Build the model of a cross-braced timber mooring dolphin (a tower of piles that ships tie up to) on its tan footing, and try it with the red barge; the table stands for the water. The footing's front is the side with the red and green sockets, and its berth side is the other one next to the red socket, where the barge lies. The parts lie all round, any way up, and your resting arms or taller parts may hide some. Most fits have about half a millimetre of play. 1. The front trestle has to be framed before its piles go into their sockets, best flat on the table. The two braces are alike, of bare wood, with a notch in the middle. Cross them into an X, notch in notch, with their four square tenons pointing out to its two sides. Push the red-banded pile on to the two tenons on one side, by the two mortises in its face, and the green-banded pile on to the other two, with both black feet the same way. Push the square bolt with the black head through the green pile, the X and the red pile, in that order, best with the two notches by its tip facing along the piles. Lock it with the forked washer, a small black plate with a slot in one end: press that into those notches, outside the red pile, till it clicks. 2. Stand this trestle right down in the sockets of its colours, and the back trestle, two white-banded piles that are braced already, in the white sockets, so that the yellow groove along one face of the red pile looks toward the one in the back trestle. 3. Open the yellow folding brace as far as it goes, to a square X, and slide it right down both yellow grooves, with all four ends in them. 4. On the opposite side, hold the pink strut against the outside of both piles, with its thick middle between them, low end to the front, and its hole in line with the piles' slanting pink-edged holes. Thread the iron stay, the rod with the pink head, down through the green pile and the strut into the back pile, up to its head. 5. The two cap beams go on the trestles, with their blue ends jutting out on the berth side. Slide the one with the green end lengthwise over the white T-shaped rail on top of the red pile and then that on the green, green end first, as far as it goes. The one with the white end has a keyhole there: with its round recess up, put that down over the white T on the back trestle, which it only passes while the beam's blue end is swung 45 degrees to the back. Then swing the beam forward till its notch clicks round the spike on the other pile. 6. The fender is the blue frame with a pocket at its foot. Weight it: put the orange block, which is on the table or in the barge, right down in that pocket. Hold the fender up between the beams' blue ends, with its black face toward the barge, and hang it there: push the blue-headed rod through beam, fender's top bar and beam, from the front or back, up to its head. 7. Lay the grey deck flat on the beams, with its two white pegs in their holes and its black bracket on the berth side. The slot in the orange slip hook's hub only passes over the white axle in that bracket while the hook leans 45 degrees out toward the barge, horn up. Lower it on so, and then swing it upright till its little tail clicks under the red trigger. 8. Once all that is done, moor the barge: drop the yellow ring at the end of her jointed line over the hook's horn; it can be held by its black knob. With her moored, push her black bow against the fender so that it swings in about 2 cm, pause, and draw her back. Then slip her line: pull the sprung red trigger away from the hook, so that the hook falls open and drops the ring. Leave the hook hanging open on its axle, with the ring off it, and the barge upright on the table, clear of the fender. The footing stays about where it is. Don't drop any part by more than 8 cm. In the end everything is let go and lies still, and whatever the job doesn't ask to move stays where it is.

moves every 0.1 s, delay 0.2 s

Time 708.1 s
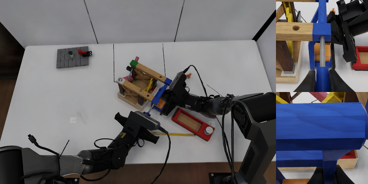C564 R522699345428550547555502583010 L509677313547552571584497446013

L505498507
L505498507
L504498508
L504498508
L504498508
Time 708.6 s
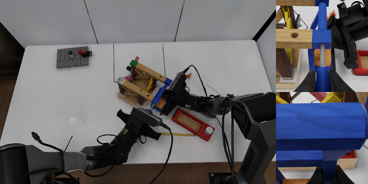C564 R522699345428550547555502583010 L511677316548552571584497446013

L505498508
L504499508
L504498508
L505498508
L505498508
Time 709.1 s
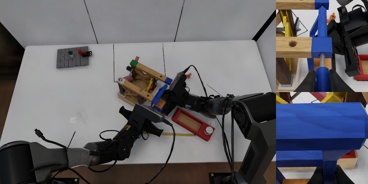C564 R522699345428550547555502583010 L513677319548552571584497445013

L506497509
L506497510
L505497509
L504497507
L503497506
